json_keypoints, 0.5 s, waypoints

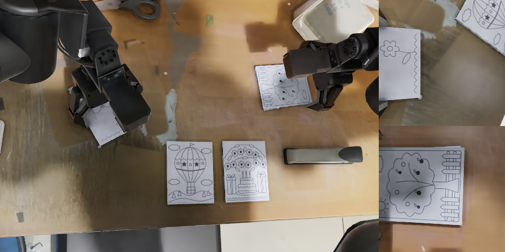R 371 -264 10, 0 0 -100, 99 13 0, 105. L 301 154 1, -32 -18 -93, -47 88 0, 92. Camera 147 200 706, 17 -27 -95, -4 -96 27
{"right": {"points": [371.5, -264.5, 130.1, 309.1, -272.3, 10.2, 433.4, -255.7, 10.0]}, "left": {"points": [339.6, 174.7, 112.5, 274.3, 202.9, 0.9, 327.1, 104.3, 1.1]}}

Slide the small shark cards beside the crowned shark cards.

{"right": {"points": [371.6, -264.5, 130.1, 308.5, -272.5, 10.2, 433.8, -255.5, 9.9]}, "left": {"points": [278.3, 146.1, 112.3, 222.4, 187.2, 0.8, 246.8, 83.4, 1.4]}}
